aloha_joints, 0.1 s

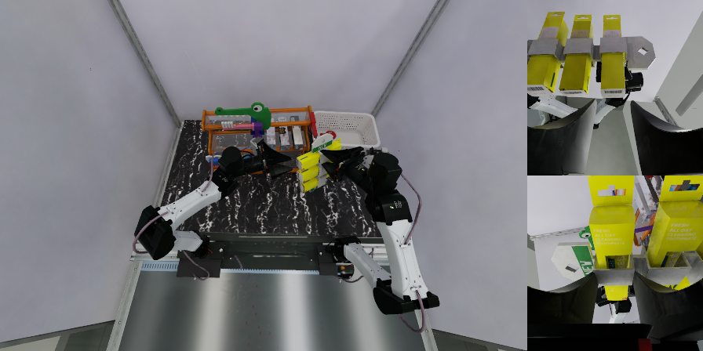R joints 10 47 68 -36 -18 85, 245 -170 400, 84 48 -26, -23 -12 -96, 47. L joints -40 77 56 26 34 -107, 228 -48 386, 27 -96 8, 20 14 97, 48. Camera -152 17 975, 49 2 -87, 3 -100 -1
[-0.705, 1.339, 0.980, 0.457, 0.597, -1.870, 0.56, 0.181, 0.824, 1.179, -0.631, -0.320, 1.485, 0.55]

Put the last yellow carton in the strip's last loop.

[-0.707, 1.353, 0.978, 0.446, 0.595, -1.874, 0.56, 0.182, 0.822, 1.188, -0.627, -0.320, 1.480, 0.01]
